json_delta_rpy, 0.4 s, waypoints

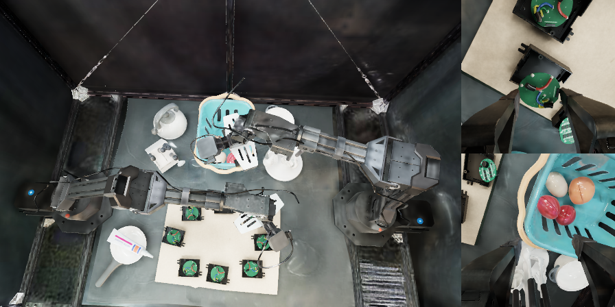R 130 -28 214, 5 16 -99, 92 39 11, 54. L -29 -101 66, 0 -1 -100, -58 81 -1, 41. Camera -149 -20 959, 34 1 -94, 4 -100 1

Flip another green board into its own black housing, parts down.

{"right": {"grip": 0.86}, "left": {"position": {"x": -0.1, "y": 1.0, "z": -23.0}, "rotation": {"roll": 1.1, "pitch": 0.5, "yaw": -1.0}, "grip": 0.47}}
